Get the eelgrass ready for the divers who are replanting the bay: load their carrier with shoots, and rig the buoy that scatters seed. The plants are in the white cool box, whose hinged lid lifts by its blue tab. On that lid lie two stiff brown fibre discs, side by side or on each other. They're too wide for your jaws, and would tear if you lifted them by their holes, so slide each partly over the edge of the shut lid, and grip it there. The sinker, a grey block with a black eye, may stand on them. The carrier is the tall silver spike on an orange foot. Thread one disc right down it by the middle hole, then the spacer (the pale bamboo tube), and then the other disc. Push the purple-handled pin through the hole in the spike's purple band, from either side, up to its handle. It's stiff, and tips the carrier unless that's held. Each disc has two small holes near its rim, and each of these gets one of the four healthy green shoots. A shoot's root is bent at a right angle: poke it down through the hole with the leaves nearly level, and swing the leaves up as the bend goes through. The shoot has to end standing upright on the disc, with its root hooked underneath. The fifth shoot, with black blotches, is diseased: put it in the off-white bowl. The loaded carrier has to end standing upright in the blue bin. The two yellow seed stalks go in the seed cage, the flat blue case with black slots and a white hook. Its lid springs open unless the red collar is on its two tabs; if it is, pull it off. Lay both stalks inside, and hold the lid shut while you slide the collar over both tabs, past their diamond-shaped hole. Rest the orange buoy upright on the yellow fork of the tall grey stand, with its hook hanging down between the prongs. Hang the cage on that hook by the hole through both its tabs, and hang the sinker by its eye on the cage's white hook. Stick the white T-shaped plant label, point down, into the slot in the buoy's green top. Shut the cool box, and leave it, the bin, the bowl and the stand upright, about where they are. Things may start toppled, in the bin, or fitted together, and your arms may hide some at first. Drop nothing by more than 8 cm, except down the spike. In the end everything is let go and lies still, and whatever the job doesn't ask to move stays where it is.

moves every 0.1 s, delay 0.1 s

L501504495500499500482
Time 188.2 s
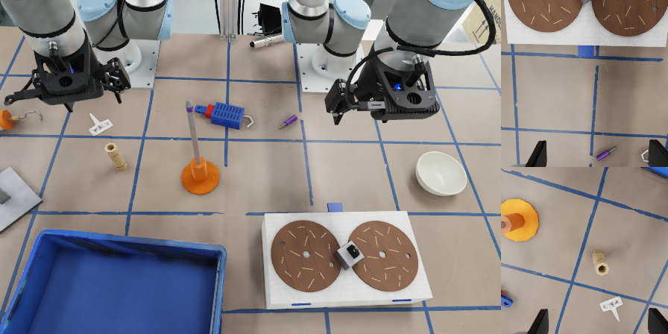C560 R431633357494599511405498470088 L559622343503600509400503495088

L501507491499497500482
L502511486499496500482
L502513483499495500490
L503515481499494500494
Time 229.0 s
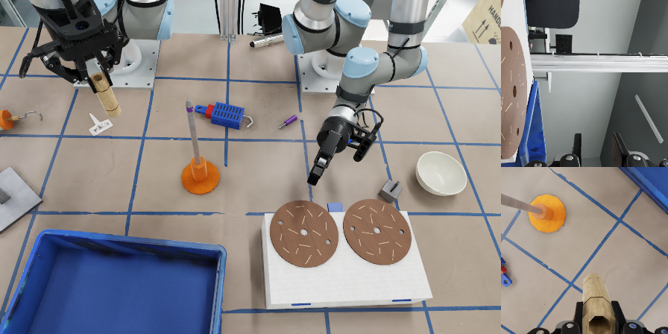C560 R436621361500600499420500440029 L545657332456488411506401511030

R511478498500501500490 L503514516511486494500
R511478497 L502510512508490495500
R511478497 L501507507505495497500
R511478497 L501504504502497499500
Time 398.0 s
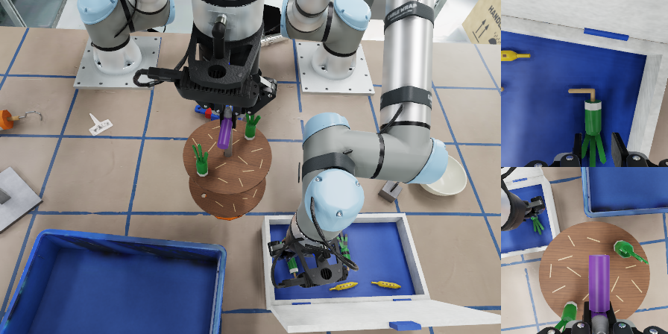C560 R498605329500600499401500517015 L535681295499600500402499481030

R500500499500534500490 L501523500
R500501498500534500490 L500523499
R499501498500534500490 L500521499
R499501498500534500490 L500519499
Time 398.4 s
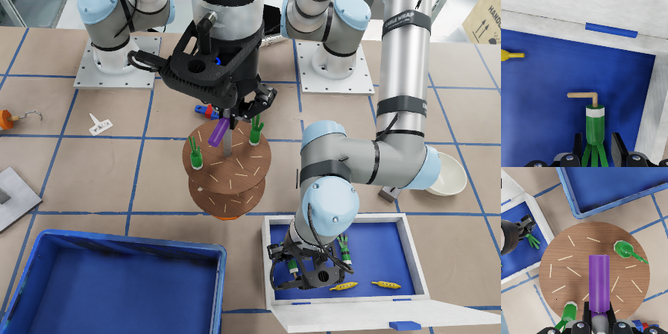C560 R498605328500600499410500543015 L535686295499600500402499481030

R499501498500534500490 L500516500
R500501499500534500490 L500515500
R500501499500534500490 L500511500
R500501499500534499490 L500508500
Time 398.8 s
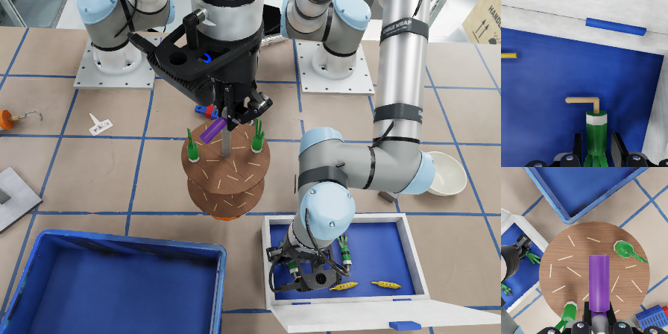C560 R498605328500600499425500567015 L535690295499600500402499481030

R500501499500534499490 L500504500
R500501499500534499490 L500502500
R500500499500535500490 L500501500500499500470
R500499499500535500490 L500500500500499500470
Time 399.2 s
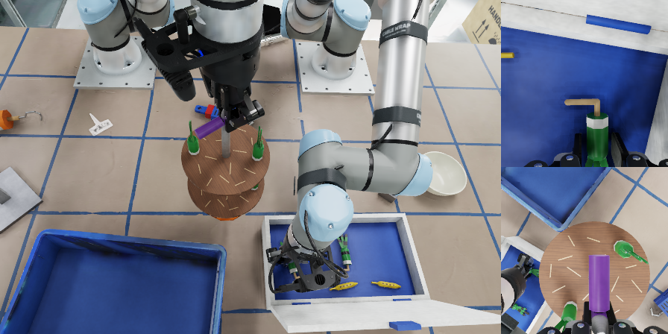C560 R497605328500600499447501585015 L535692295499600500402499481030

R500499499500535500490 L500500500500499500470
R500499499500534500490
R500500498500534500490 L500500500500500500482
R500501498500534500490 L500500500501500500482
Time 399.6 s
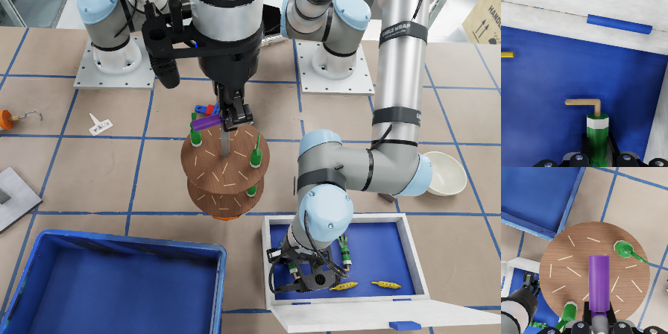C560 R497605327500600499474501596015 L535692295499600500402499480018

R500501499500534500490 L500494500501500500482
R500501499500534500490 L500488500
R500501499500526500490 L500488500
R500501499500526500490 L501483500
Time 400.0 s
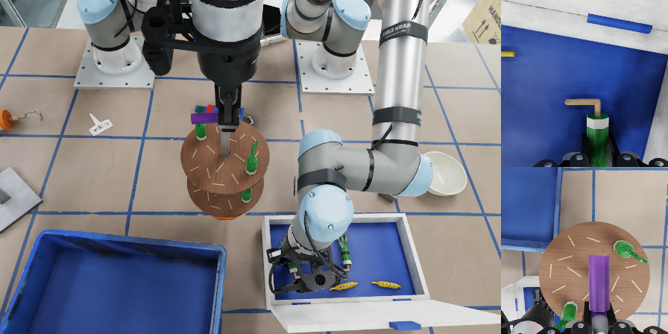C560 R497605327500600499501501600015 L535691295499600501402499480018

R500501499500526500490 L501478500499500501490
R500501499500521500490 L501481499
R500501499500523500490 L502480501496498505490
R500501499500525500490 L503479503493497510490
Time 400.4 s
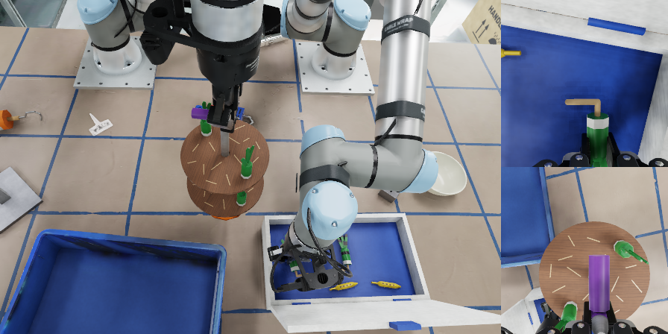C560 R497605327500600499522501598015 L535688295499600501402499480018

R501501499500528500490 L505479506490495516490
R501501498500531500490 L507479509487493521490
R501501498500525500490 L506483507489494518490
R501500499500525500490 L507483509488493520490
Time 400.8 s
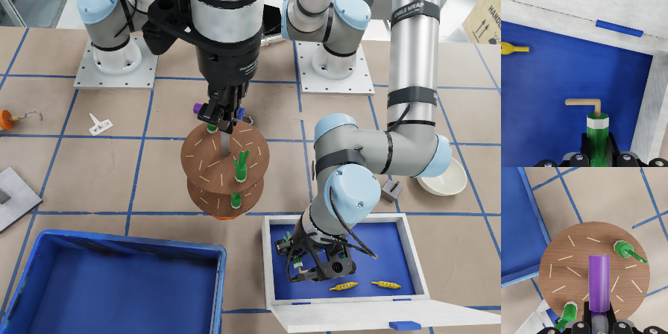C560 R497605327499600499543501590015 L536684296487599494404486477018

R500500499500526500490 L507482509487493522490
R500500499500521500490 L505485507490494517490
R500501499500523500490 L506484508488494520490
R500501499500525500490 L507483509488493521490
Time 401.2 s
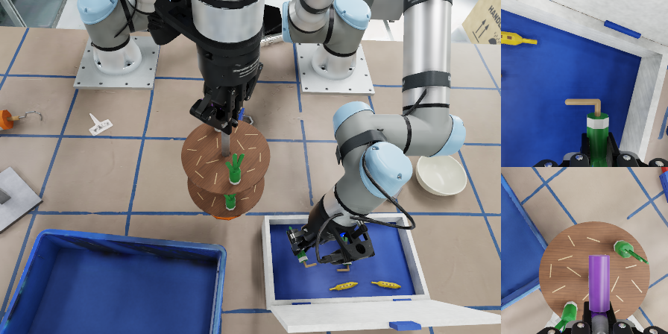C560 R497605327499600499560501580015 L538680298472595484409468473018

R500501499500520500490 L506485507490495517490
R500501499500523500490 L507484508489494519490
R500501499500525500490 L507482509487493521490
R501501499500520500490 L506485507490494517490
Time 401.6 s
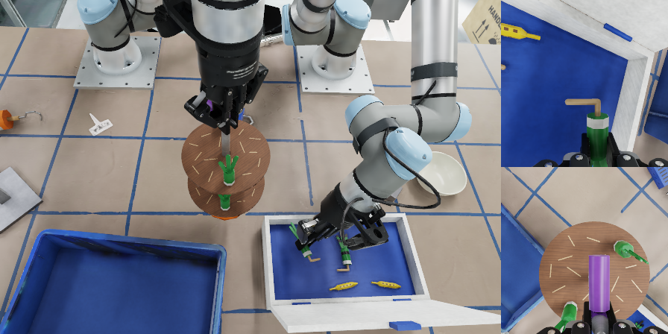C560 R497605327499600499574501567015 L539677300458587474417452472018

R501501499500523500490 L507484509488493520490
R501500499500525500490 L507483510487493521490
R501500499500520500490 L506485508490494517490
R500500499500523500490 L507484509488494519490
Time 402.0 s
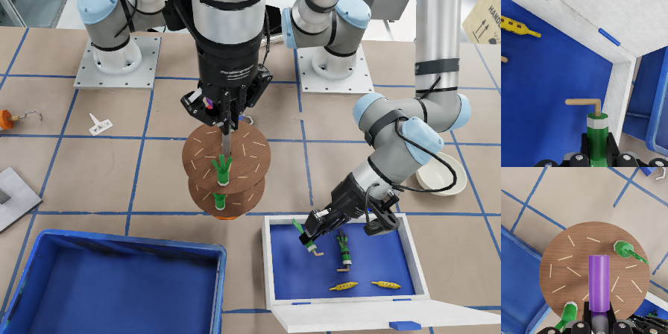C560 R497605326499600499586501552015 L541674302446576464428436473018

R500501499500524500490 L507483509488493520490
R500501499500520500490 L506485507490494517490
R500501499500522500490 L507485508489494518490
R500501499500522500490 L507486508490494518490
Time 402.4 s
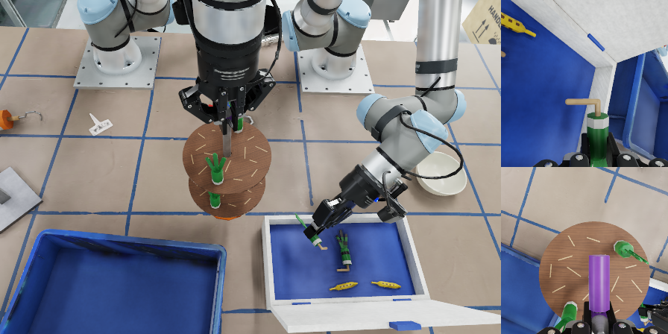C560 R497605326499600499594501535015 L542670304438563454440423476018

R500501499500521500490 L507487508490494518490
R500501499500521500490 L507487508490494518490
R500501499500520500490 L506487508490495517490
R500500499500519500490 L506488508491495516490
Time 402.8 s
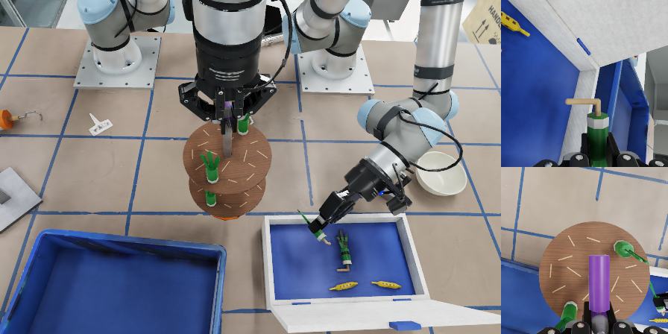C560 R497605326499600499598501518015 L544667306432549446454414479018

R500500499500517500490 L505489507492496514490
R500500499500512500490 L505490507492496513490
R500501499500508500490 L505491506493496512490
R500501500500504500490 L505492506493496511490
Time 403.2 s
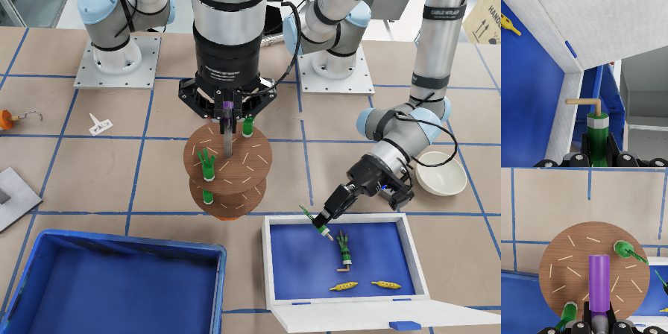C560 R497605326499600499600501504015 L545665307429536440466407484018

L504493505494497510490
L504493505495497509490
L503494504495497508490
L503495503496498507490
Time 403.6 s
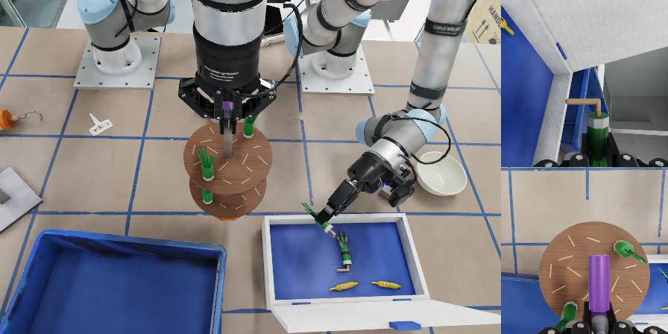C560 R497605326499600499600501502015 L546663309428527436475404488018

L503495503496498506490
L503495502497498506490
L503495502497498505490
L502496502497498505490
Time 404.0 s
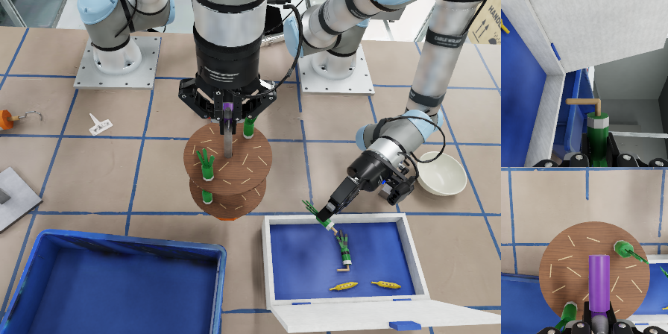C560 R497605326499600500600501502015 L547662310427521434481402490018

L502496502497498505490
L502496502497499505490
L502496501497499505490
L502496501497499505490
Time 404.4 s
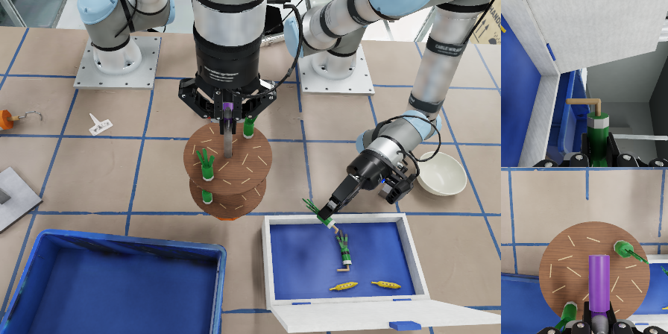C560 R497605326499600499600501502015 L547661310428516433485401492018

L503496501497498505490
L503496501497498505490
L503496502497498505490
L502496502497498504490
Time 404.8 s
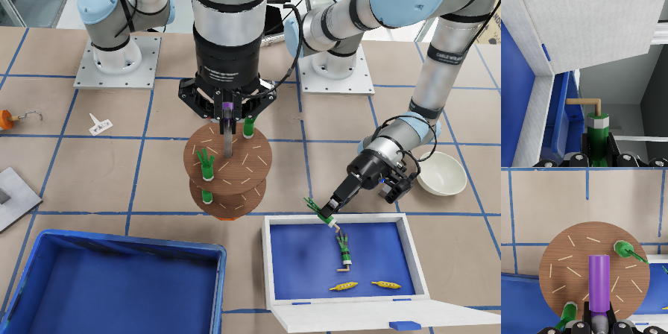C560 R497605326499600499600501502015 L548660311428512432489401494018

L502497501498499503490
L501498500
hold
hold
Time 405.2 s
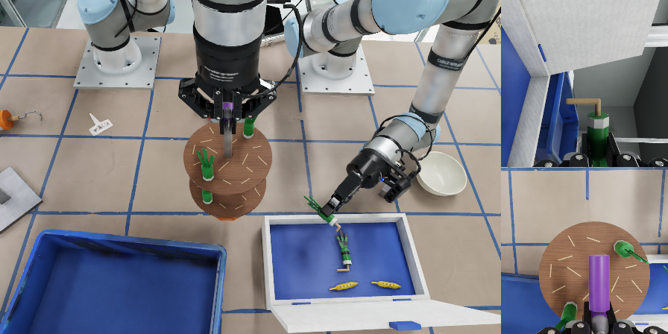C560 R497605326499600499600501502015 L548659311428508431492400496018

hold
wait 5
L489495506
L459482521502499503490
L422464545504499507490
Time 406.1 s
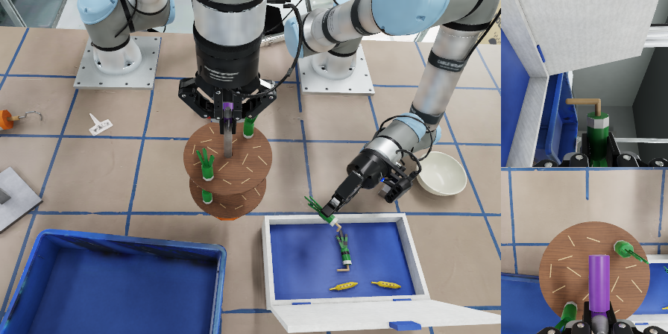C560 R497605326499600499600501502015 L548659311428508431493400496018

L390445574506498512490
L406452567505498511490
L402445585505498514490
L431459566503499510490
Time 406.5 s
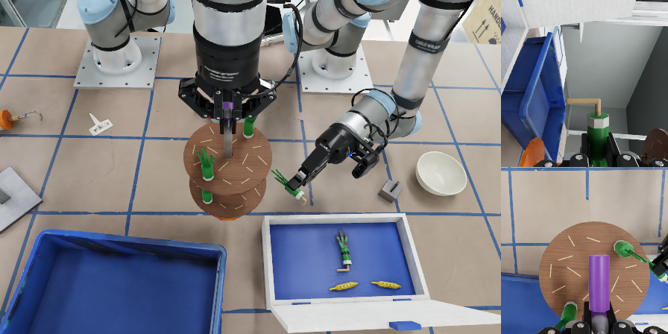C560 R497605326499600499600501502015 L527649324429506430500400492018

L434456574503499512490
L448463566503500511490
L463472551502500508490
L477481534501500506490
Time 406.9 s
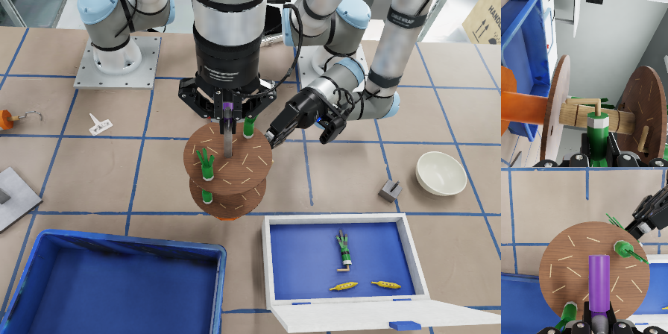C560 R497605326499600499600501502015 L511639341429501429509401489018

L487489520501500503490
L494494510
L497497505
L498498503
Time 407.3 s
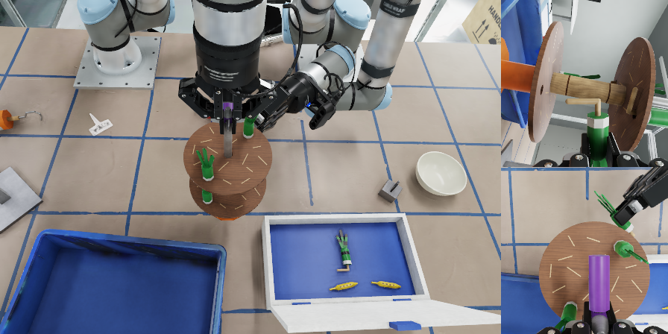C560 R497605326499600499600501502015 L507636347429500429513402488018

L499499502
L499499502
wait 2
L495501497
L492503492499499501490
L489505488
L487507485498499501490
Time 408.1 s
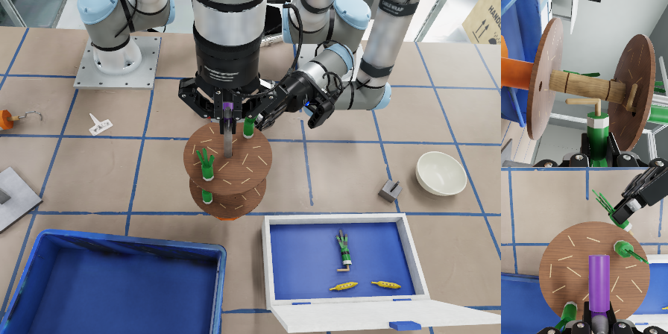C560 R497605326499600499600501502015 L506636347429499429513402488018

L486508484
L486510484498499501490
L489512487499499502490
L492513490
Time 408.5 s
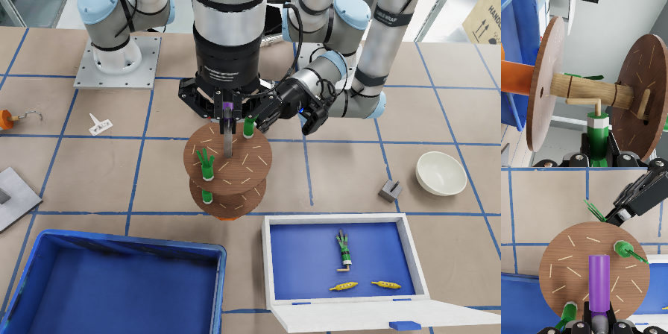C560 R497605326499600499600501502015 L503637343430498429514402489018

L495515494501499502490
L497516496502500503490
L499516497506500506490
L500516498510500510490
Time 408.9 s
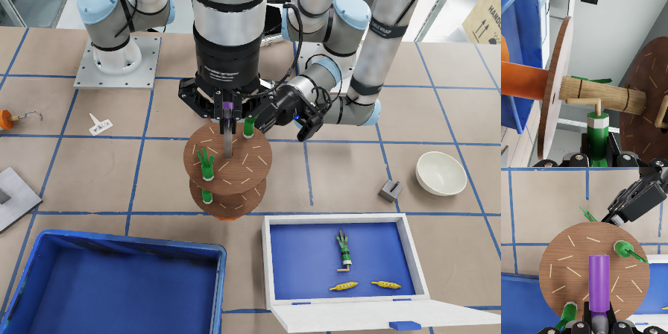C560 R497605326499600499600501502015 L501641342430497428516402489018

L501514498513500513490
L501513499515500516490
L501510499515500516490
L501508499514500515490
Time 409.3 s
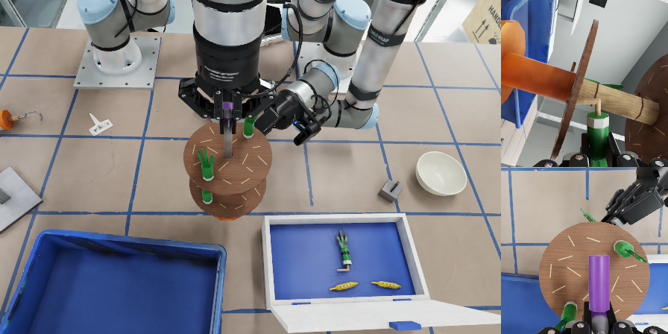C560 R497605326499600499600501502015 L502644341431497428525405480018

L500505499512500513490
L500504499511500512490
L500503499511500511490
L500502499510500511490
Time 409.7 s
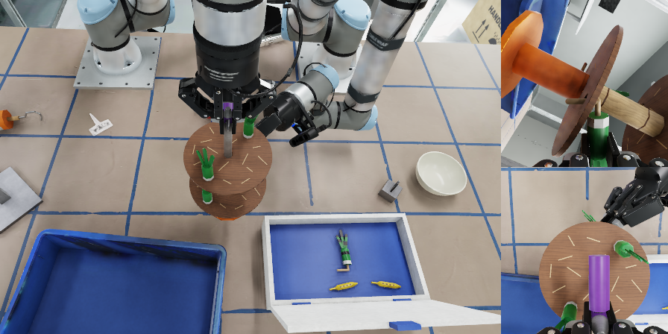C560 R497605326499600499600501502015 L502645341431497428536412470018

L501502499510500511490
L501501499510500511490
L501500498510500510490
L502500498510500510490
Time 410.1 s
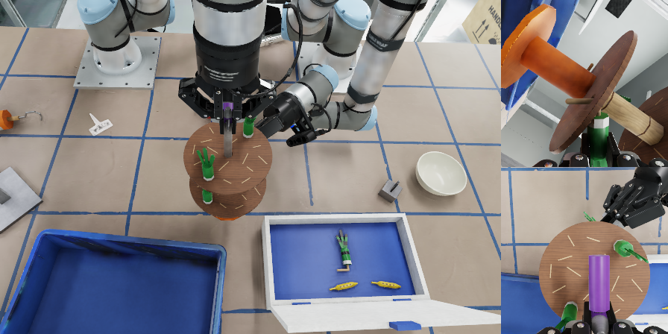C560 R497605326499600499600501502015 L502646341431497427543418462018

L502500498510500510490
L502499498510500510490
L503499498510500511490
L503499497510500511490
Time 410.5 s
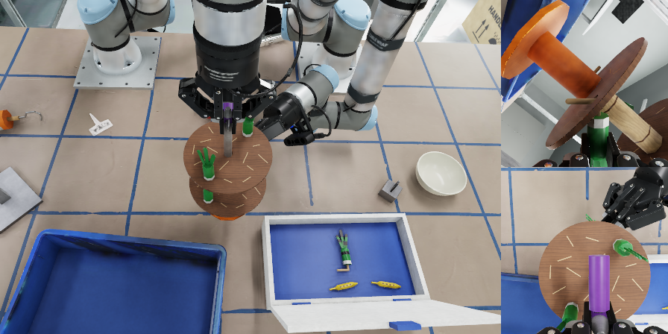C560 R497605326499600499600501502015 L502646340431498427550425456018

L504498497511500512490
L504498496512500513490
L504497496513500514490
L505497495515500516490
